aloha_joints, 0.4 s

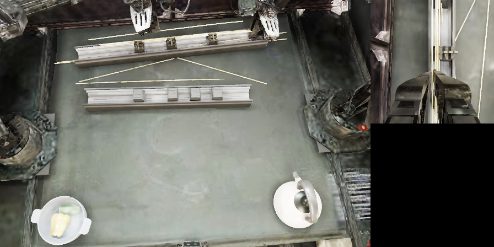R joints -67 11 29 32 44 -91, 315 -252 36, -1 39 -92, -100 -4 -1, 1. L joints 44 23 -2 -19 52 50, 317 53 98, 3 -40 -91, -100 -4 -1, 2. Camera -283 11 831, 36 -2 -93, -8 -100 0
[0.768, 0.404, -0.040, -0.329, 0.899, 0.867, 0.04, -1.166, 0.192, 0.514, 0.555, 0.769, -1.589, 0.03]

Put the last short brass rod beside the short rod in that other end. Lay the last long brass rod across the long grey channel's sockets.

[0.739, 0.470, -0.091, -0.307, 0.902, 0.834, 0.00, -1.166, 0.192, 0.514, 0.555, 0.769, -1.589, 0.00]
